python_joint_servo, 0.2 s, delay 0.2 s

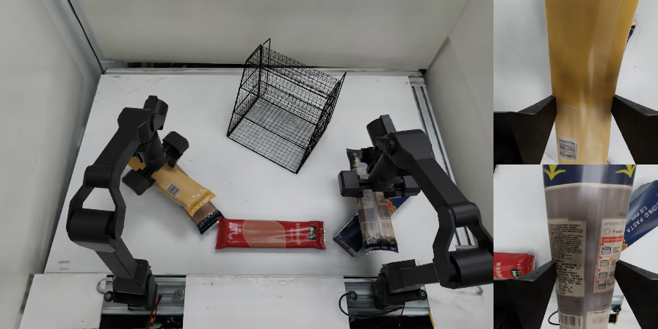R joints 7 82 62 -71 0 7, 228 -274 115, -1 1 -100, 1 -100 -1, 60. L joints -6 98 75 -67 0 -59, 300 272 101, -1 0 -100, 79 -61 -1, 55. Camera -154 43 959, 49 0 -87, -1 -100 0
right.servo_j([0.128, 1.424, 1.089, -1.242, -0.008, 0.123])
right.gripper.move(0.060)
left.servo_j([-0.109, 1.706, 1.302, -1.176, -0.003, -1.025])
left.gripper.move(0.055)

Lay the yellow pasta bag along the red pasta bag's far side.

right.gripper.move(0.036)
left.servo_j([-0.476, 1.750, 1.364, -1.187, 0.012, -1.639])
left.gripper.move(0.036)
